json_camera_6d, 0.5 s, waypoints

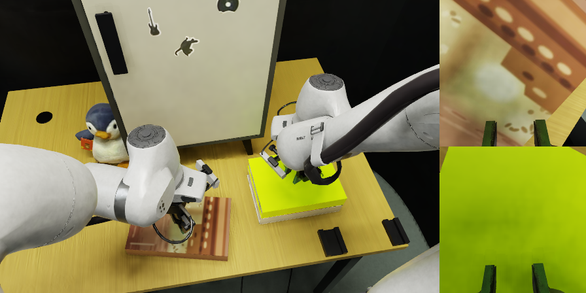R 203 79 991, -4 62 78, -61 -63 47, 32. L -98 195 903, 9 63 77, 60 58 -55, 33. Camera 954, 0 -59 -81
{"right": {"position": [0.203, 0.079, 0.991], "rotation": [-0.791, 0.462, -0.402, -0.611, -0.634, 0.473], "gripper": 0.032}, "left": {"position": [-0.098, 0.195, 0.903], "rotation": [0.795, -0.516, 0.321, 0.600, 0.584, -0.547], "gripper": 0.033}}

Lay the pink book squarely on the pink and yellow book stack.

{"right": {"position": [0.064, 0.105, 0.980], "rotation": [-0.763, 0.490, -0.421, -0.645, -0.613, 0.456], "gripper": 0.032}, "left": {"position": [-0.252, 0.225, 0.888], "rotation": [0.759, -0.556, 0.340, 0.632, 0.500, -0.592], "gripper": 0.033}}
